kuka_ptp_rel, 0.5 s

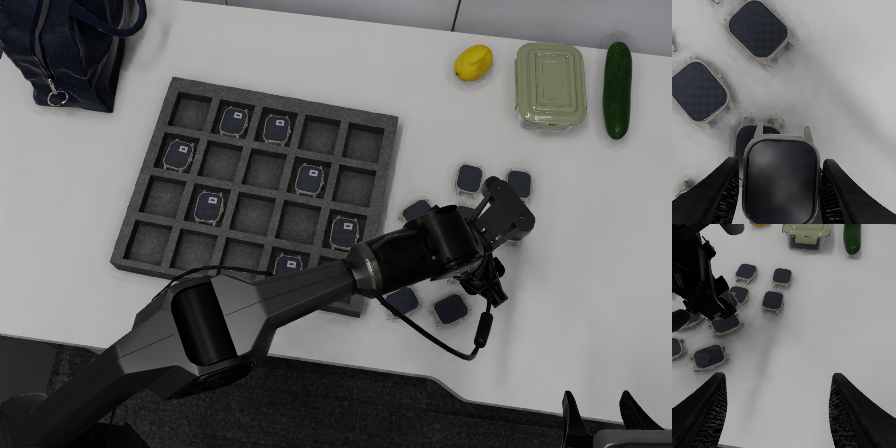R joints -4 4 -26 4 60 -7, 118 -294 241, 84 8 -54, 12 -99 4, 47. L joints -60 141 -128 6 58 -12, 310 -187 89, 25 -29 -92, -76 -65 0, 38. Camera 16 -40 936, 35 5 -93, 13 -99 0

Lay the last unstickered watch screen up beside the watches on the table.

R: GRIP(48.0)
L: PTP_REL {A1 -3.97, A2 9.42, A3 -6.71, A4 0.12, A5 -3.10, A6 0.98}
L: GRIP(25.4)
